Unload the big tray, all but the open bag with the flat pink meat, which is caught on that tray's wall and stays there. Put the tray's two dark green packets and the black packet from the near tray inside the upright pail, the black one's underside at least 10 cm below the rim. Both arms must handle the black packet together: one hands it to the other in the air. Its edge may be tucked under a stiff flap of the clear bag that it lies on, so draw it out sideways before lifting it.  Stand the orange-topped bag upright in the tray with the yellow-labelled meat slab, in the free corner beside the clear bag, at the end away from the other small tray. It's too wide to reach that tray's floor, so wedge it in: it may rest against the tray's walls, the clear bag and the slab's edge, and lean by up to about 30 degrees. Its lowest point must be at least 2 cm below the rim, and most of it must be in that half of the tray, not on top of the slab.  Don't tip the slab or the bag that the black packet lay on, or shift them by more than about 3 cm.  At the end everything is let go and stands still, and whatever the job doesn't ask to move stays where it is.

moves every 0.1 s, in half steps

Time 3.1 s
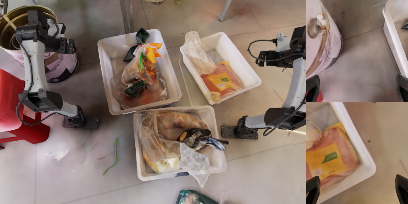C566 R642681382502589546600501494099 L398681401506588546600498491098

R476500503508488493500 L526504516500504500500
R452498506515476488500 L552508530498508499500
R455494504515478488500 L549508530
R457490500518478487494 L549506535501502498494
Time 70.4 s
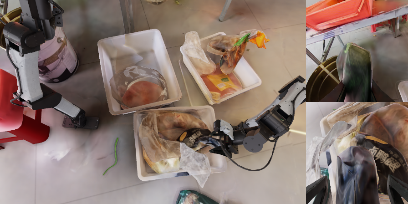C566 R565692288427568496523530593078 L406619401468527591592531523022

L493500512497492505490
L494502511498494504490
L493500505
L494498499
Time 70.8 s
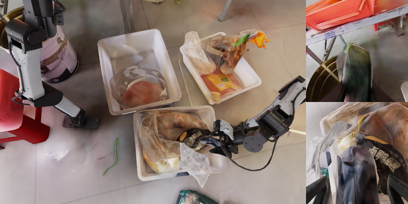C566 R565692288427568496523530593078 L406620402465527590591533525022

L496498498
hold
hold
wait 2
L474510511499486497490
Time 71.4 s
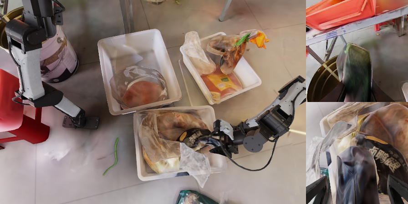C566 R565692288427568496523530593078 L405619402464527589591533527022

L445518519498472495490
L446520521497472494490
L451534529496472491490
L450546535494470486490
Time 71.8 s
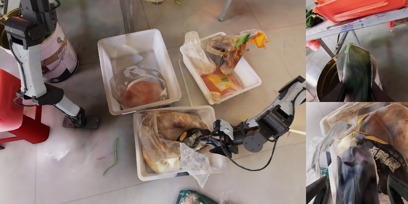C566 R565692288427568496523530593078 L394622404450529582585533541022

L456544529497474485490
L456550529497472480490
L455558530496470478490
L460554529497474480490
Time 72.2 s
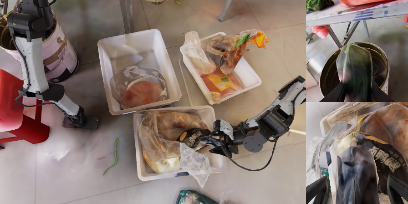C566 R565692288427568496523530593078 L385627408439534571579528555022

L459564531495474479490
L456570529497472476490
L457564525496472478490
L457570527496472478490
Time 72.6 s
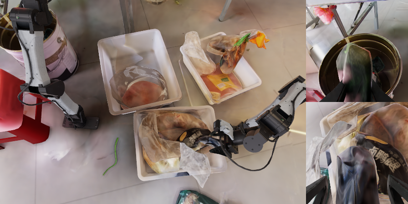C566 R565692288427568496523530593078 L376636411432542560572524565022

L457574527497470476490
L458568521499472477490
L458572521499470477490
L455578521499470477490
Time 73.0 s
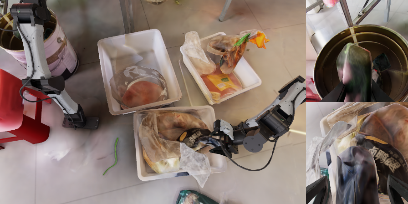C566 R565692288427568496523530593078 L368645414428550548563518575022

L456578520498470478490
L454582519496470478490
L455584517497468476490
L457582513496468478490
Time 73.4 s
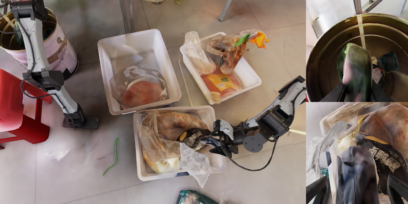C566 R565692288427568496523530593078 L360656416427558535552515584022

L458586512498468478490
L459586510500466479490
L461582506500468479490
L461588505498466478490
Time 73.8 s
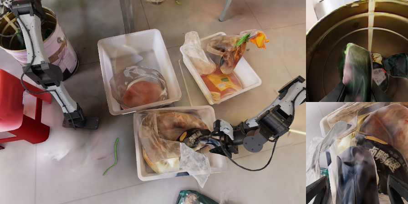C566 R565692288427568496523530593078 L353667418428566523540511591022

L464596499496466478490
L471596496495466479490
L479598489493466478490
L487600482491466477490
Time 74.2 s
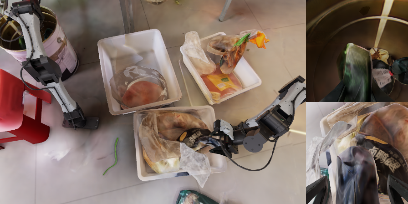C566 R565692288427568496523530593078 L348679418433573510526511596022

L491594477491468479490
L495596479488470480490
L500594482485474481490
L504582484486478484490
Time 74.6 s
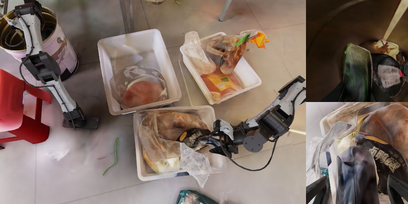C566 R565692288427568496523530593078 L346690416439579500517513598022

L501574489484484487490
L497564492485488490490
L497558494484492492490
L497552494485494494490
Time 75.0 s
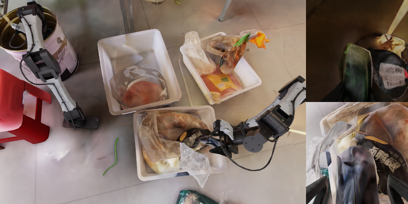C566 R565692288427568496523530593078 L346699418443582494513516598022

L497546492485494494490
L497542489487494495490
L496542491487494495490
L497538489487494495490
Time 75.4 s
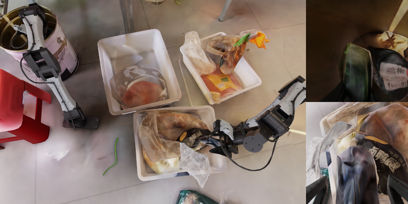C566 R565692288427568496523530593078 L346702418445583491513519597022

L497538489486494497490
L496536491488496498490
L497526489490496497490
L497522485489496499490
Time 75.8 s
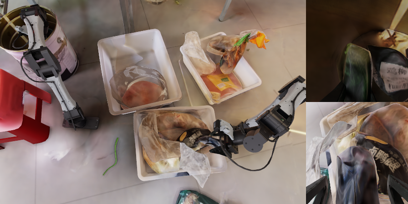C566 R565692288427568496523530593078 L346705419446583490513521597022

L497520485491496500490
L497520485491496500490
L497520485489496499490
L497520485489496499490
L496520486491496500490
L497518489493496501490
L497512489493496501490
